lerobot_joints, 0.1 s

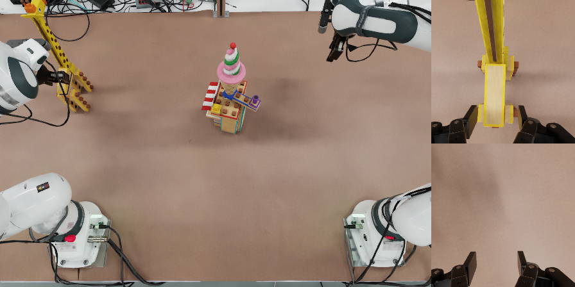R joints 27 12 -15 -114 5 127 -63, 580 -396 204, 0 0 -100, 96 -30 0, 57. L joints 27 -16 -20 -156 -22 161 25, 473 606 191, 35 0 -93, 3 -100 1, 57. Camera -89 23 1038, 35 1 -94, 0 -100 -1
{"right_j1.pos": 26.5, "right_j2.pos": 11.8, "right_j3.pos": -15.3, "right_j4.pos": -114.3, "right_j5.pos": 5.4, "right_j6.pos": 126.7, "right_j7.pos": -63.5, "right_grip.pos": 64, "left_j1.pos": 27.2, "left_j2.pos": -16.3, "left_j3.pos": -20.2, "left_j4.pos": -155.9, "left_j5.pos": -22.3, "left_j6.pos": 160.6, "left_j7.pos": 25.1, "left_grip.pos": 64}

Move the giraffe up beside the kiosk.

{"right_j1.pos": 26.5, "right_j2.pos": 11.8, "right_j3.pos": -15.3, "right_j4.pos": -114.3, "right_j5.pos": 5.4, "right_j6.pos": 126.7, "right_j7.pos": -63.5, "right_grip.pos": 63, "left_j1.pos": 28.2, "left_j2.pos": -15.1, "left_j3.pos": -20.6, "left_j4.pos": -154.5, "left_j5.pos": -20.7, "left_j6.pos": 161.0, "left_j7.pos": 24.5, "left_grip.pos": 63}
